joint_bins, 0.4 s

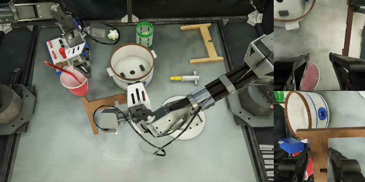R joints 23 22 0 -49 76 25, -24 -5 139, 67 27 -69, -68 -16 -72, 34. L joints 29 -6 28 -34 67 32, 67 138 153, -41 -35 -84, -86 -15 48, 36. Camera -317 -14 778, 44 -1 -90, -3 -100 0

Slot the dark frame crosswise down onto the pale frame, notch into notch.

130 136 118 123 128 125 0 112 139 116 117 150 114 172
